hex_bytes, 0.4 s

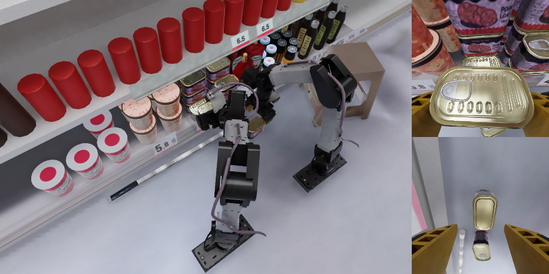R 216 947 685, 0 100 3, 69 2 -72, 74. L 20 838 617, -43 62 66, 84 1 54, 93. Camera 1060, 0 86 52, 100 0 0

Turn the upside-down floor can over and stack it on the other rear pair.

7FC7B88238458028083927CE7F28578097E281444B
